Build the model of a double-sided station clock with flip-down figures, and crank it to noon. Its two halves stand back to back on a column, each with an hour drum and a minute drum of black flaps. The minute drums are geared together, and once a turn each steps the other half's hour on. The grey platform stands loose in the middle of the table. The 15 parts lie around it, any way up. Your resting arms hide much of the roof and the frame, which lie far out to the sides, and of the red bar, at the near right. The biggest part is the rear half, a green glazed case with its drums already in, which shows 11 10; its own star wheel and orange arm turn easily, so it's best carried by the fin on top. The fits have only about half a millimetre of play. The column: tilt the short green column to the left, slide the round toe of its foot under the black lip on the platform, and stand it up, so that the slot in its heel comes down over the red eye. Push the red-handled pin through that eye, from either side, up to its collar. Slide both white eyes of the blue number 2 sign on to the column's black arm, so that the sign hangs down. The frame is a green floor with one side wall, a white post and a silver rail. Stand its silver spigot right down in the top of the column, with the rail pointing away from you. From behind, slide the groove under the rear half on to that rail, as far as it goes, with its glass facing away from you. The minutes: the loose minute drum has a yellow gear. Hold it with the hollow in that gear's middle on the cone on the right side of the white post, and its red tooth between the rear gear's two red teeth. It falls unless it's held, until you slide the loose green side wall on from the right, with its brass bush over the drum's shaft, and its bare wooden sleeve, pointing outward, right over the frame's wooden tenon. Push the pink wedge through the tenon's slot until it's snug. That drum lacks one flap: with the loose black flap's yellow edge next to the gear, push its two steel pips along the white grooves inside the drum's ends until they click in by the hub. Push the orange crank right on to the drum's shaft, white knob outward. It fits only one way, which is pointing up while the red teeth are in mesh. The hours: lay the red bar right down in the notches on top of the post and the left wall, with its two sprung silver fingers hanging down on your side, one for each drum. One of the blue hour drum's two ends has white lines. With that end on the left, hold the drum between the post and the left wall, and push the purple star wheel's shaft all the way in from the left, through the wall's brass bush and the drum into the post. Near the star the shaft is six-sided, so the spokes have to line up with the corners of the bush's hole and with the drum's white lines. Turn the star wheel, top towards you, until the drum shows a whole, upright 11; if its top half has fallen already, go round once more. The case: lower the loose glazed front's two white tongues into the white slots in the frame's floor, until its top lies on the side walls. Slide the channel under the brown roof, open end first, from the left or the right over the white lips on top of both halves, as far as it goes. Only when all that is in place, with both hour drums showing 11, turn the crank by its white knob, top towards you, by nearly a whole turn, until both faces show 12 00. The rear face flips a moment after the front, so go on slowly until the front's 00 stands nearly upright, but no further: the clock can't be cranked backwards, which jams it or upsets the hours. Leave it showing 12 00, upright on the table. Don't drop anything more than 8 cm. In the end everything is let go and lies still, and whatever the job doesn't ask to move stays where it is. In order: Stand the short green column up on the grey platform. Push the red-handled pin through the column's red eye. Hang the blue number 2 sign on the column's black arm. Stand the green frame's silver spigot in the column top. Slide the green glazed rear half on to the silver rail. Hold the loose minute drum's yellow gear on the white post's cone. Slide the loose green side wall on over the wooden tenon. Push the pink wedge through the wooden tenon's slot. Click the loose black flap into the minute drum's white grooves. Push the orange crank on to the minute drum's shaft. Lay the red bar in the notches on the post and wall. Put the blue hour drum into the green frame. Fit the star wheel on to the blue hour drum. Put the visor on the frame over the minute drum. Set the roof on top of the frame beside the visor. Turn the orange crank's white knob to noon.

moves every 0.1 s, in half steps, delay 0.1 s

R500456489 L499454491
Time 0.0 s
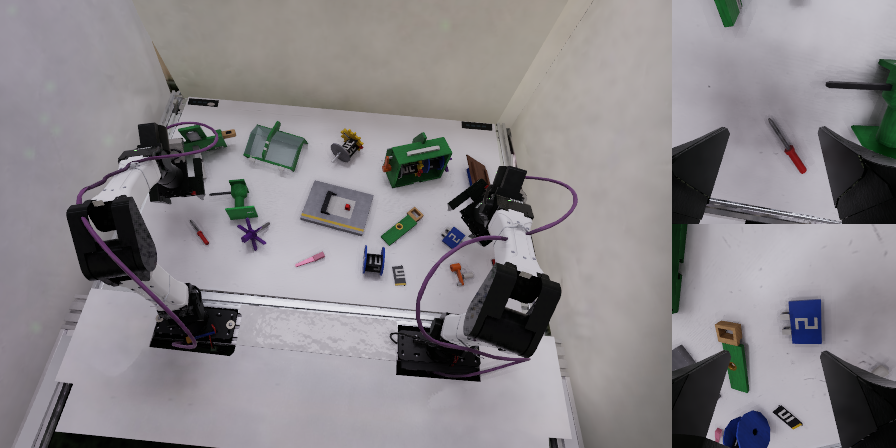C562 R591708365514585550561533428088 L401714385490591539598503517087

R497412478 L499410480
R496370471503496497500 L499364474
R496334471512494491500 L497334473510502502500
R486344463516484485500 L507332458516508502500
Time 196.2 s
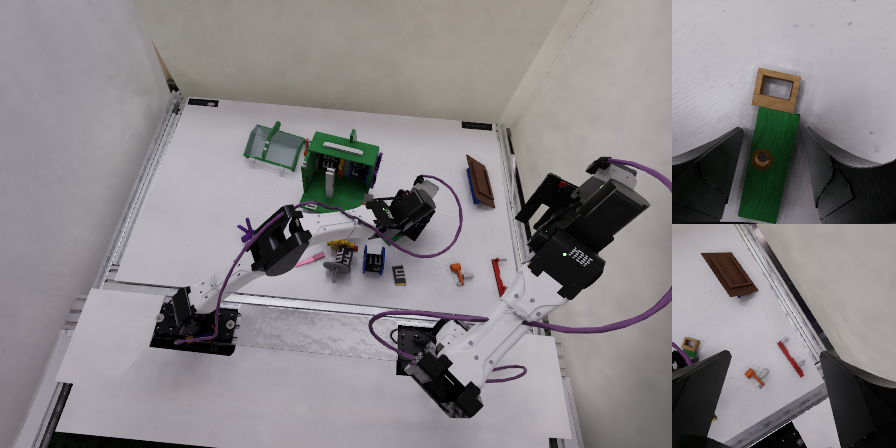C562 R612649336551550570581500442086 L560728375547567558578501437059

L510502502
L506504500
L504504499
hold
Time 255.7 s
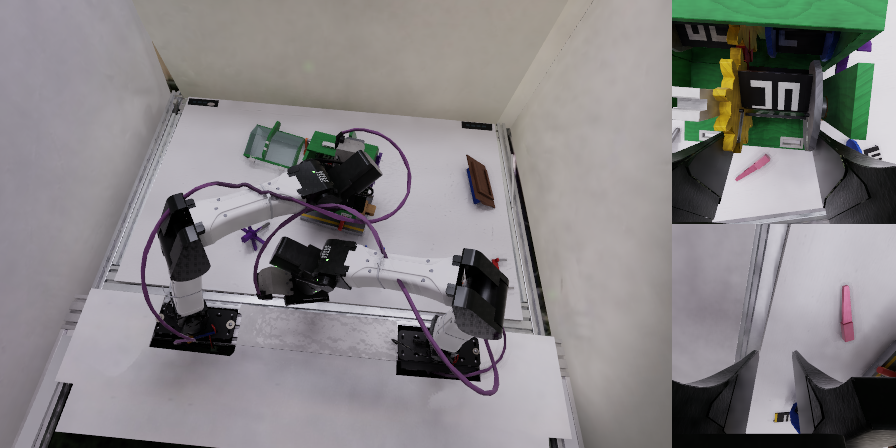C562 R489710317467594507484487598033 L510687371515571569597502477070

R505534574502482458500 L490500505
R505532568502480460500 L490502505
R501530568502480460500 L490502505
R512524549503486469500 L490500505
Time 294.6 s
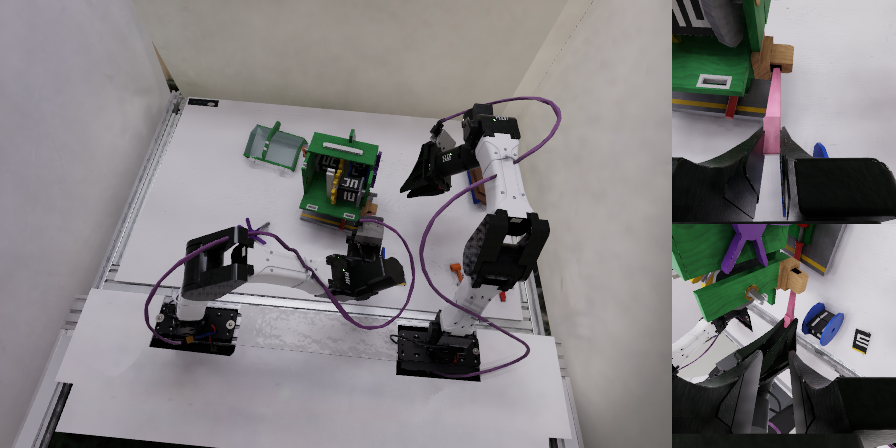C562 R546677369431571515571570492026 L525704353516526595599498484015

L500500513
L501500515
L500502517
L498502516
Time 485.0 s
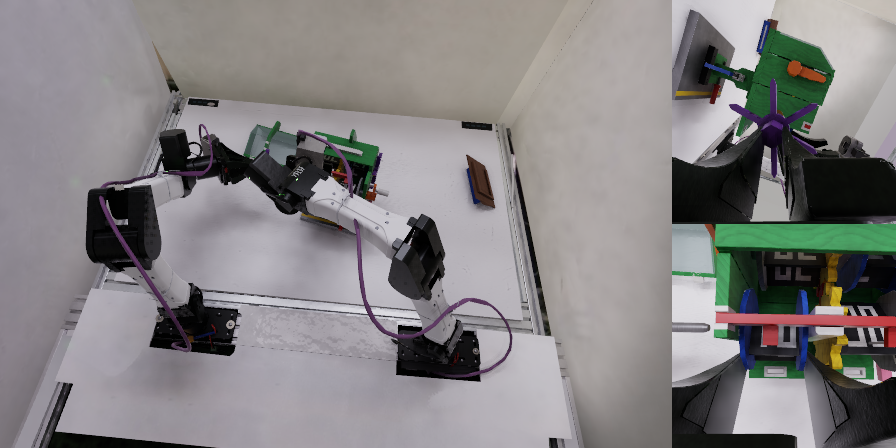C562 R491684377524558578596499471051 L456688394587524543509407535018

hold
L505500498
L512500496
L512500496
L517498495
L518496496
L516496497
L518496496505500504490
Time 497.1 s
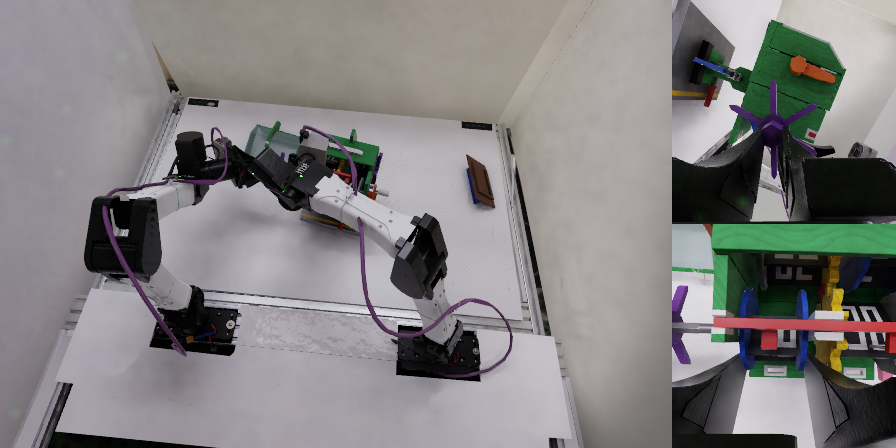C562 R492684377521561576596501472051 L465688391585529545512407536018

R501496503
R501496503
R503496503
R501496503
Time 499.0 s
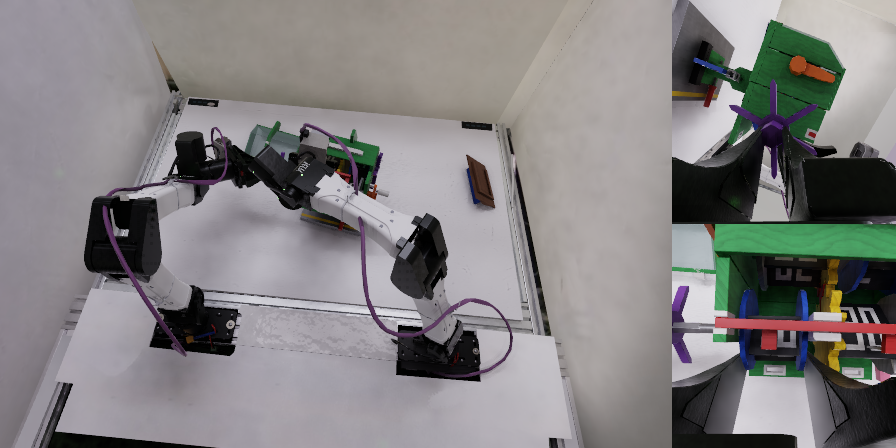C562 R492683377521561576596501473051 L465688392585528545512407536018

L503502499
L507504498
L511504498
L517504495
L521502495
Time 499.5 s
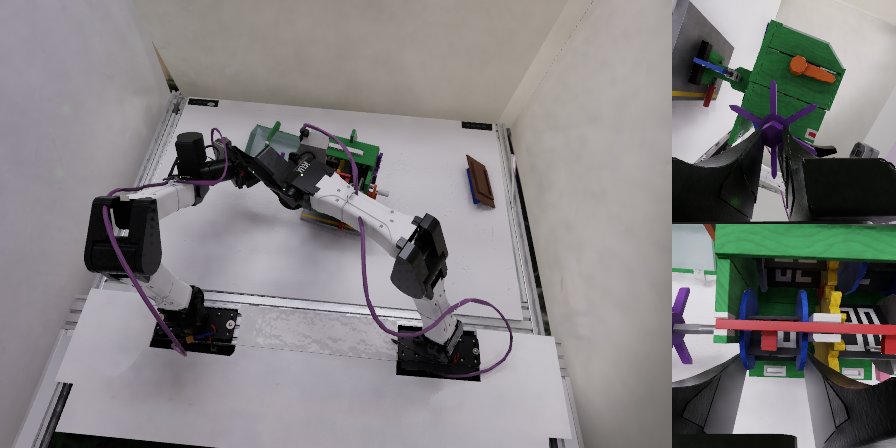C562 R492683377521561576596501473051 L465688391585528545512407536018

L523502495
L525502494
L525502494
L528502493
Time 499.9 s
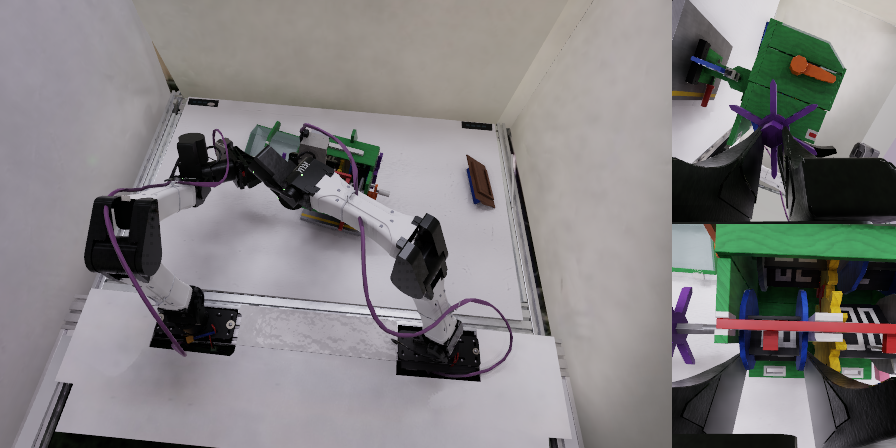C562 R492683377522561576596500473051 L466688391585528545511407536018

L531504492
L500500500500500500490
hold
hold
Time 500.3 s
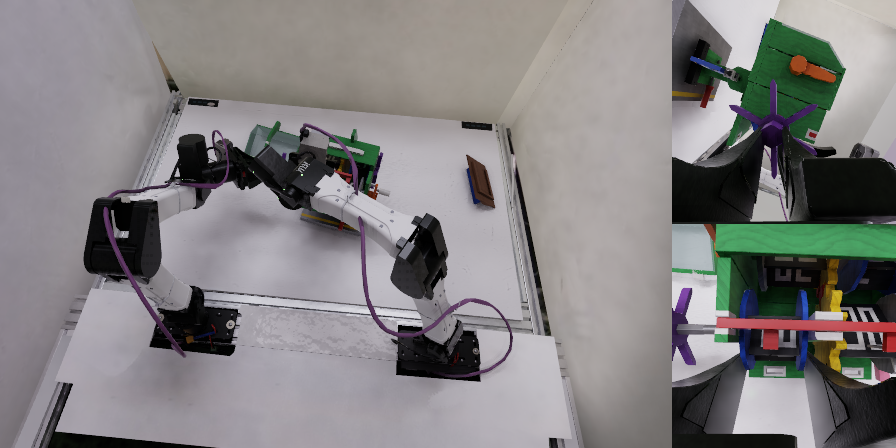C562 R492683377522561576596500473051 L467688391584527546510407536018

L505500498
L510500495
L515500495
L520500492
L522500493
L524500492
L529500491
L533500491
L538500488
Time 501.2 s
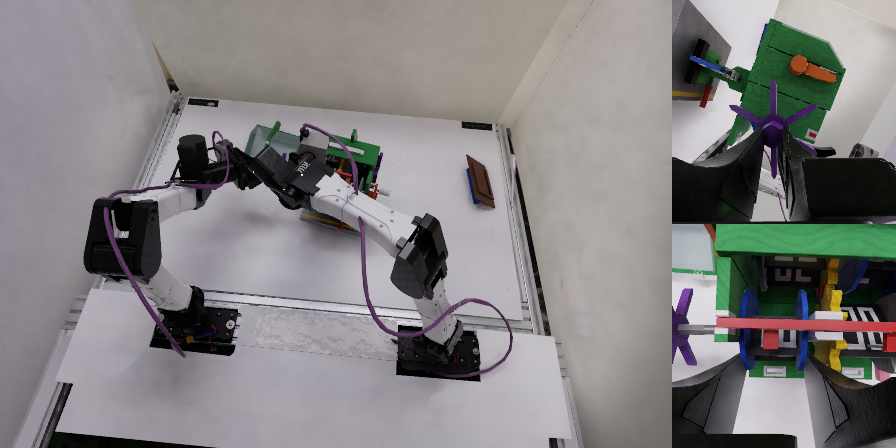C562 R492683377522561576596500473051 L468688391584527546510408537018

L529500491
L524498494
L522498493
L524498492
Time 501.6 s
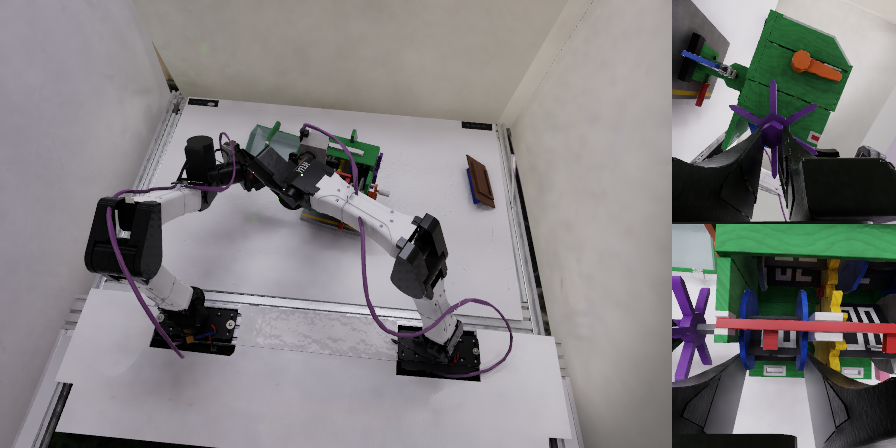C562 R492683377521561576596500473051 L471688389585527545510408537018

L524498494
L524498494
L524498494
L522498493
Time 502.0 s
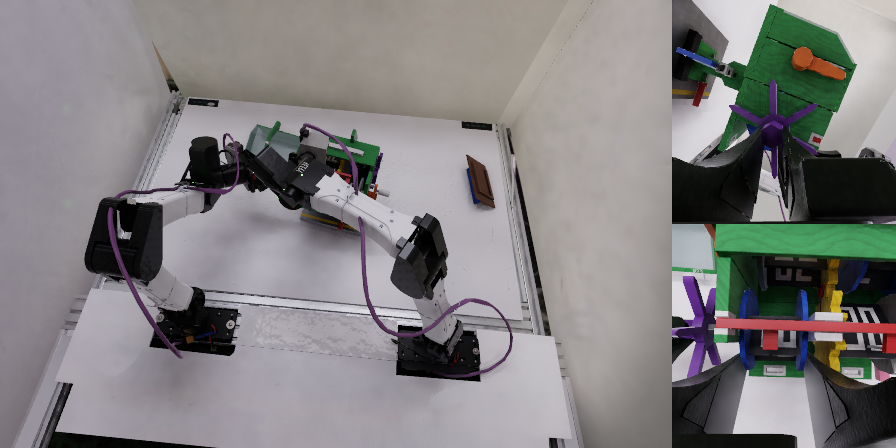C562 R492683377521561576596500473051 L474688389585528545510408537018

L522498493504500501490
L522498493
L524498492
L524498492
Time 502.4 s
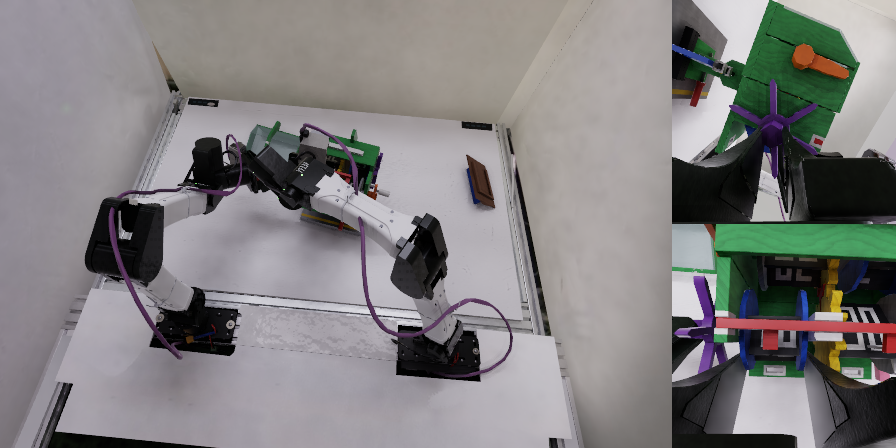C562 R492683377521561576596500473051 L476688388585528545511408537018

L526498492
L524498492
L527500491
L527500491
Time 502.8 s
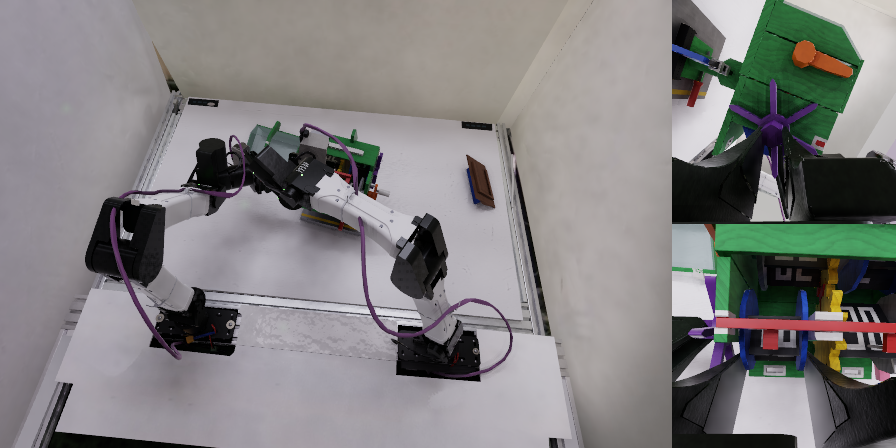C562 R492683377521561576596500473051 L478688387585528545511408537018

L520500492
L517500493
L517500493
L517500493
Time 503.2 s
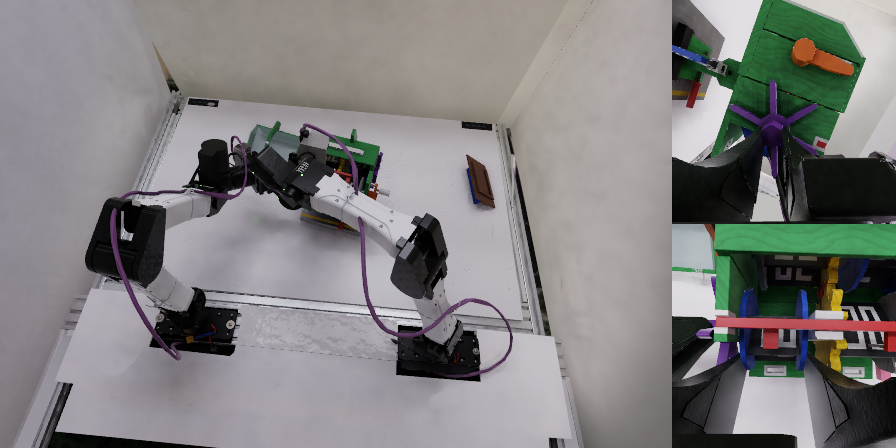C562 R492684377521561576596500473051 L479688387585527545511407536018

L515500495
L515500495
L513500494
L505500498
L505500498
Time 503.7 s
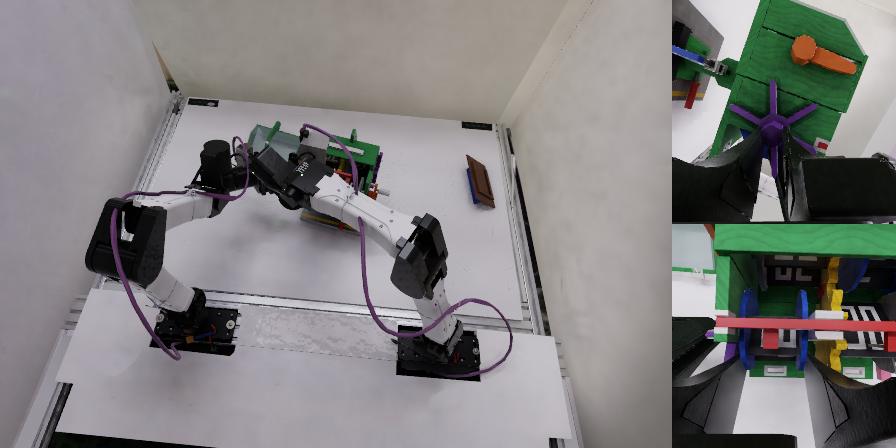C562 R492684377521561576596500473051 L480688387585527545511407536018

L505500498
L505500498
L505500498
L505502498
L505502498
L505500498
L505500498
L505500498
R502500501500500500514 L505500498
R502502501500500500505 L505500498
R502502501500500500505 L505500498
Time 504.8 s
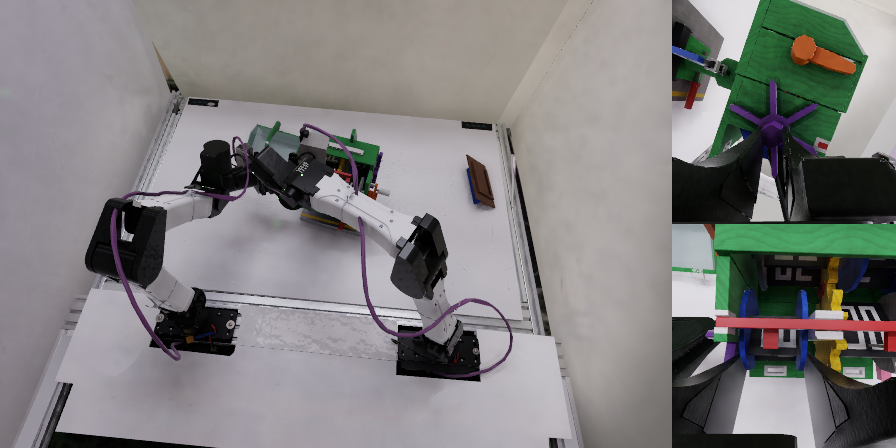C562 R492683377522561576596500473055 L480688387585528546511407536018

L506500496
R495488479 L506500496
R487474459 L506500496
R483460441 L506500496
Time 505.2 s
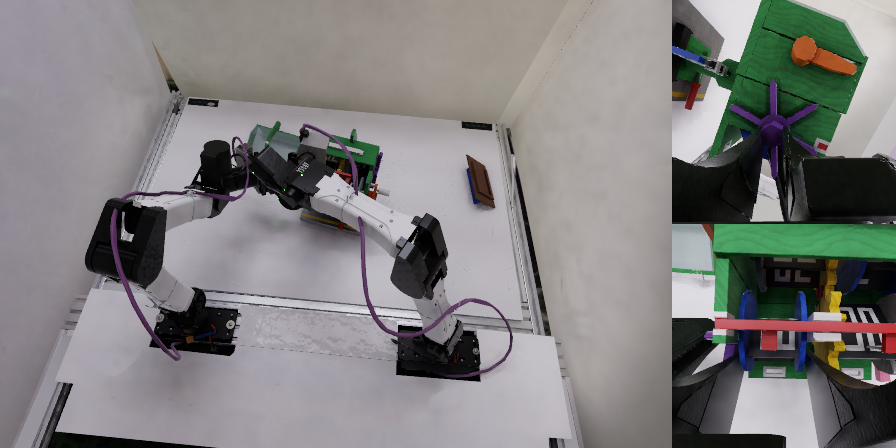C562 R492683377522560577596500472056 L480688387584528546511407536018

R478448424 L505500498
R486460438 L505500498
R498478459 L506500496
R527506467500494481500 L508500496500504500517
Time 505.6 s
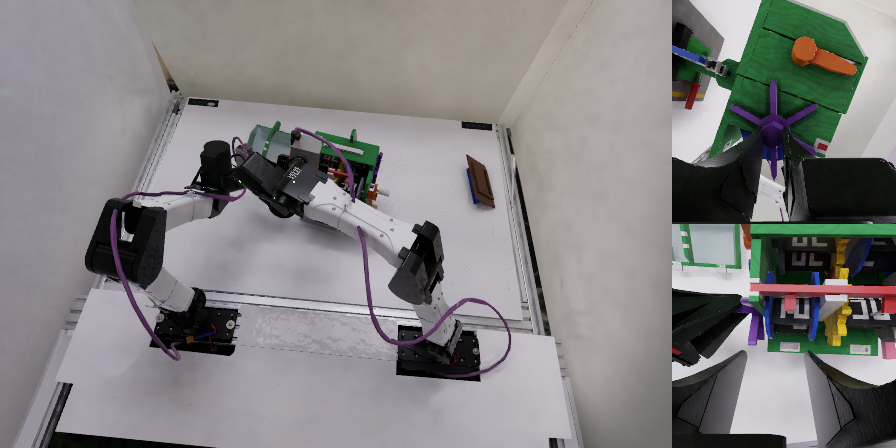C562 R486676370516559579596507475056 L480688387584528546511407536018

R544516467511486470500 L505500498500504500517
R548518462519478464500 L505500498500504500516
R540496461529470468500 L496502505
R526474469535468472500 L476498496
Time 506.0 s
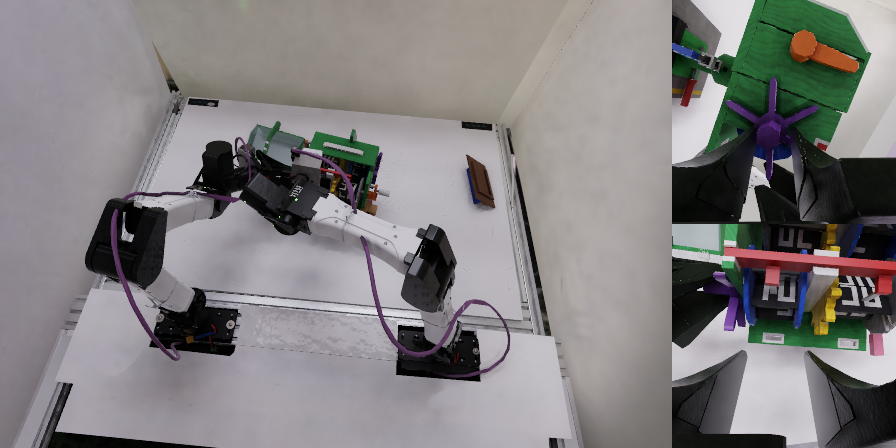C562 R490682365518555582598497480056 L482687386585527545511407536034

R523474477537468473500 L458494487
R522480480538468471500 L443490475
R520486480537468469500 L429494472
R519486477537468469500 L445506480496498505500
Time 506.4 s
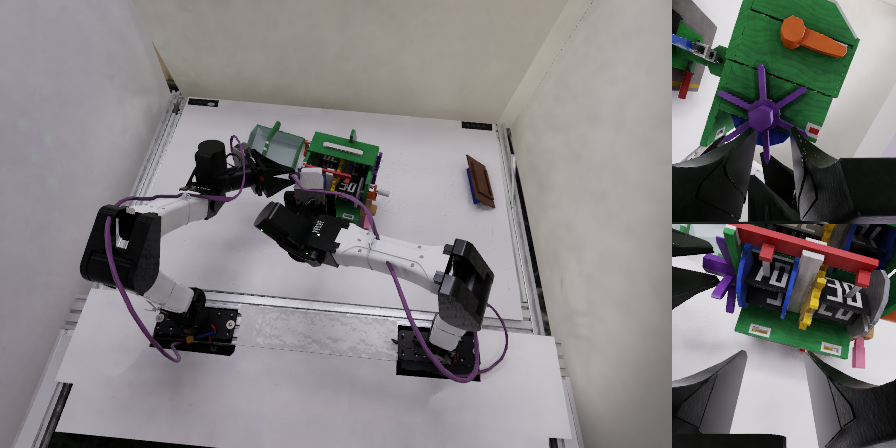C562 R494683360508540592599490496056 L478684384586525544510406534034

R514482478539468469500 L466520488494498506500
R514482478539468469500 L492524487501510509466
R513482477539468469500 L504520484509520510466
R510480478535470472500 L508510484517526511479
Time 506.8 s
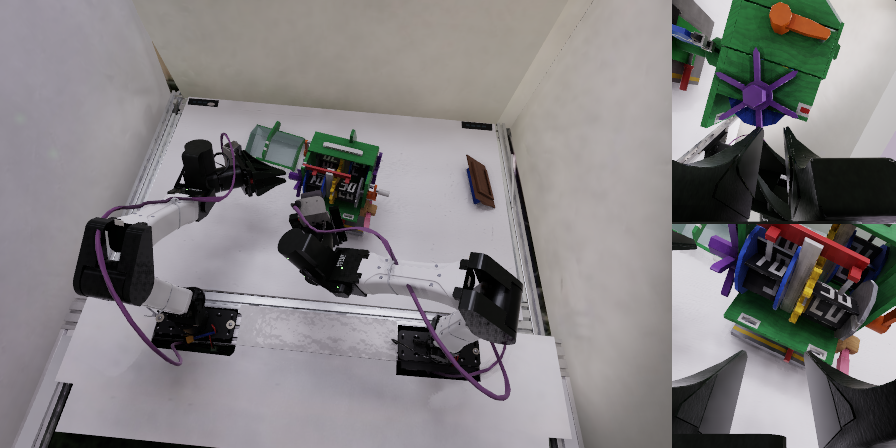C562 R497685356496523597597477510056 L474681381587523543510405530011

R506478479532474475500 L512504490520526509500
R502478482528476480500 L513502494520524509500
R498480489521482484500 L508510496512516509500
R494484494513486488500 L505514498509514510500
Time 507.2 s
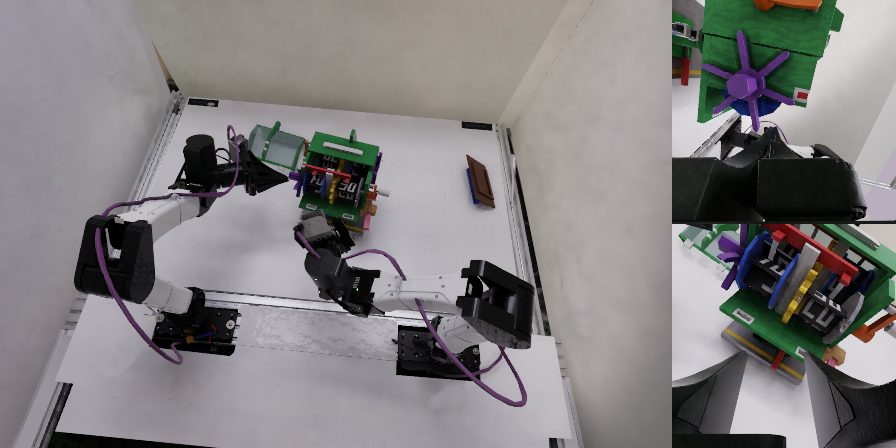C562 R500685353487509599593466515056 L476679378592521534516403517000

R489486496506488489500 L504514499507514509500
R489494494502490490500 L506510500510516508500
R489502494498490487500 L507510498510516508500
R491506495498490487500 L504516499505512508500
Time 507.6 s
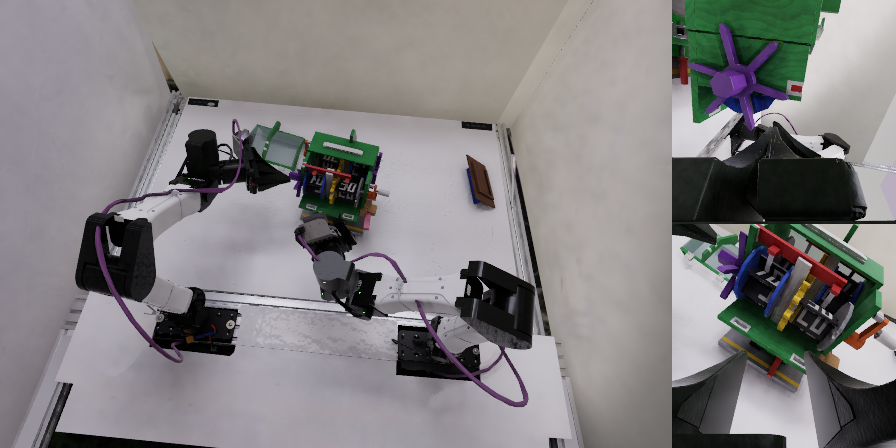C562 R500682353486505599593466515056 L478677377594520528518402508000

R491506495498490489500 L501518503502506507500
R493508495497492490500 L498522506498502506500
R495510496496496492500 L495522509494500504500
R499510497498498495500 L495522509494500506500
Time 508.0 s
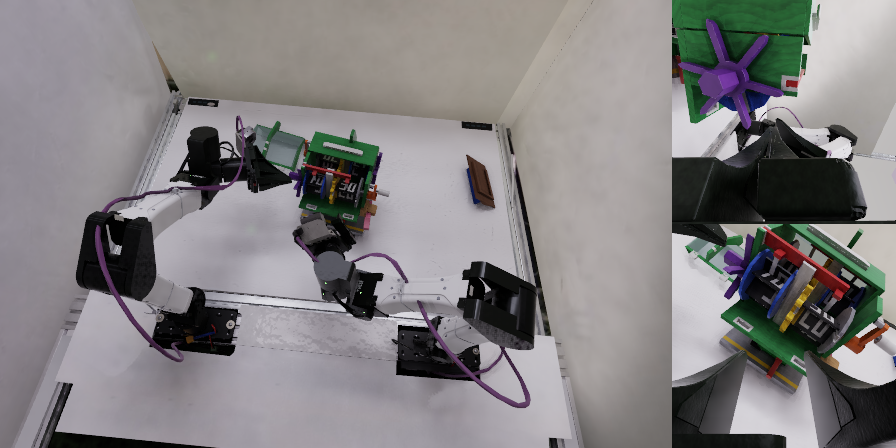C562 R499682352483505598591463518056 L479676376595520524519402503000

R500508500 L494522511494498506500
L494520511494498504500
L495512507
L495504507
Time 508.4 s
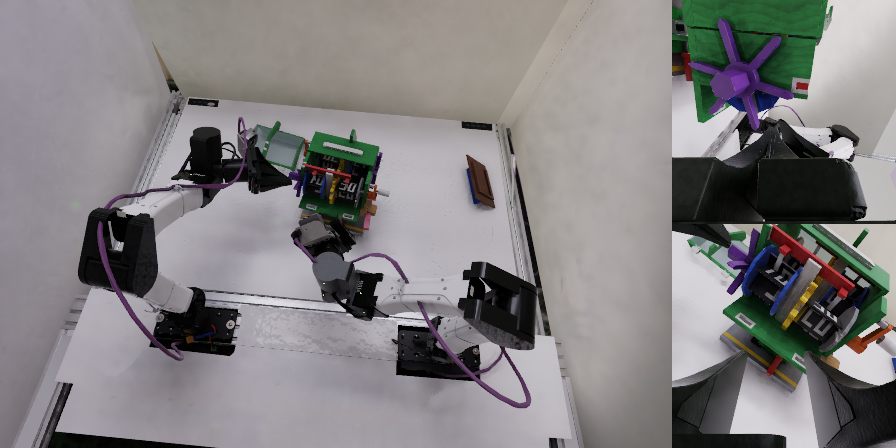C562 R499682352482506598590461519056 L479679376595522523521402506000

L495500507
L495498507
L496498505
hold
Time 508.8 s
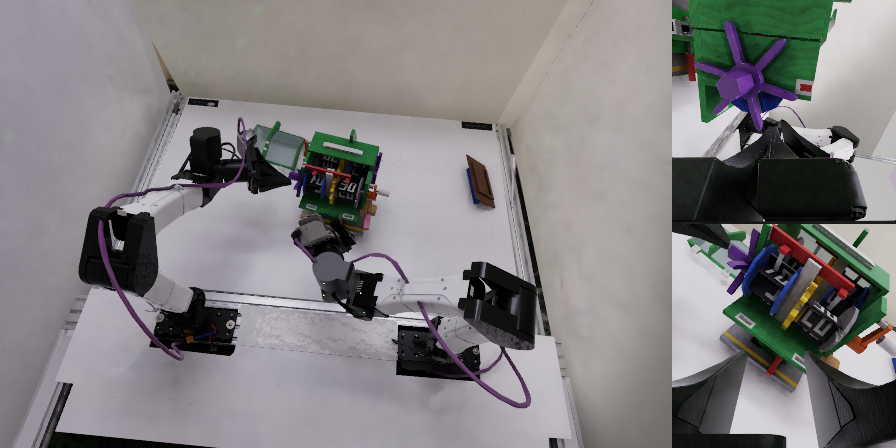C562 R499682352482506598590461519056 L478679376595522523522403506000

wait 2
L508500503
L511502504
L515502505
L519502507502498501500
L525500507
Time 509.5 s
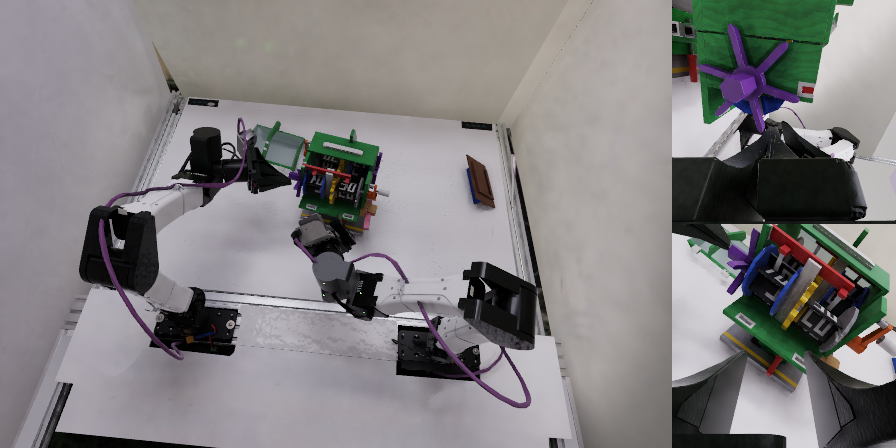C562 R499682352482506598590461519056 L479680377594523524522403507000

L523498508
L524498509503496499500
L523500508
L521500506
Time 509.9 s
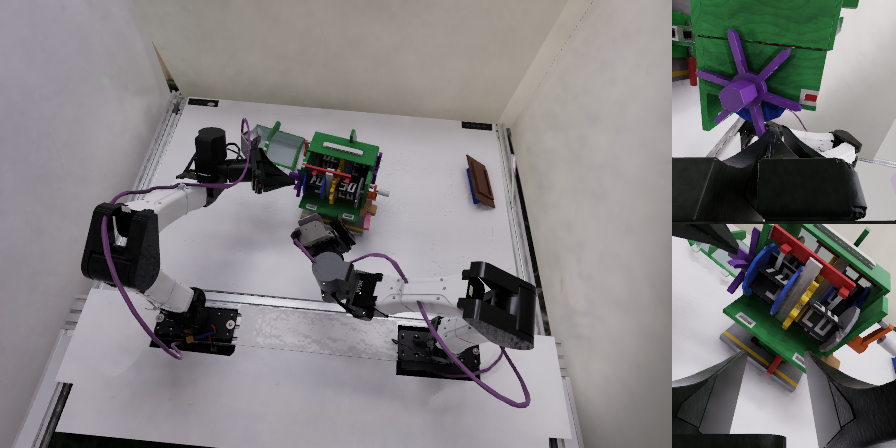C562 R499683352482507598590461519056 L481681378594523524522403506000

L516506502
L511512498
L508514495
L506520489
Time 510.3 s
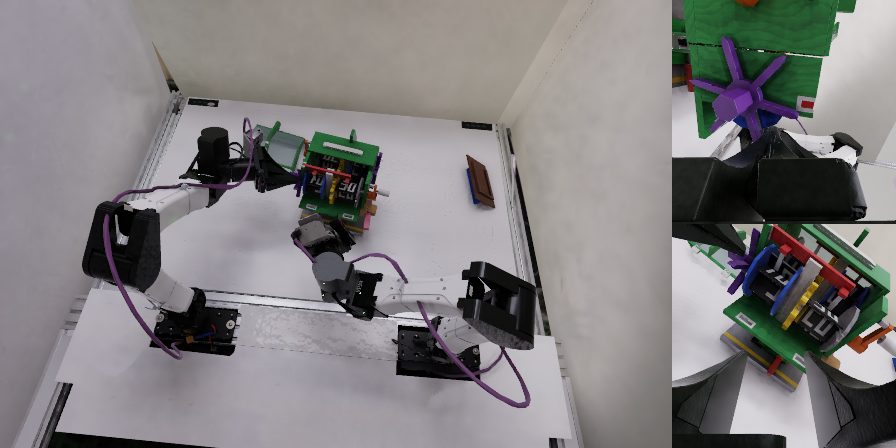C562 R499683352482506598590461519056 L482680378594522525522403505000

L505528485
L505528485
L507528486
L507526488
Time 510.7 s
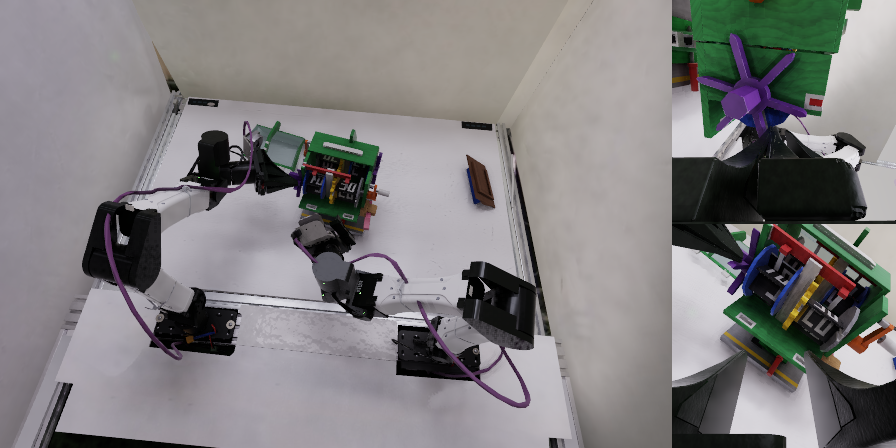C562 R499683352482506598590461519056 L482682378594522526522403505000

L506528489
L506530489
L506530489
L506530489
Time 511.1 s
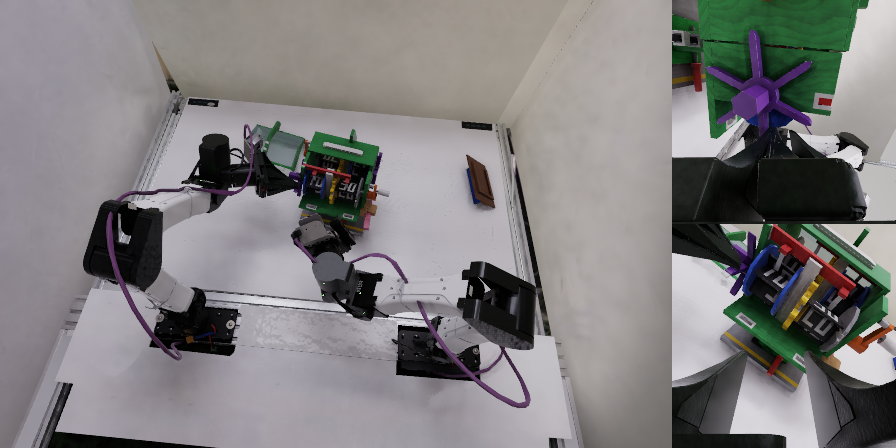C562 R499683352482506598590461519056 L482684377594522526522402504000

L507530492
L506530494
L506530494
L506530494
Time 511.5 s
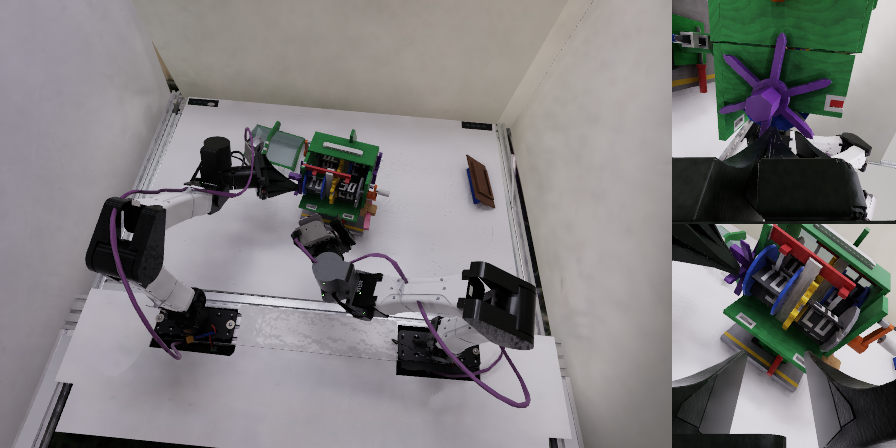C562 R499683352482506598590461519056 L482687377594522526522402504000

L508530495
L508530495
L507524492
L506520489
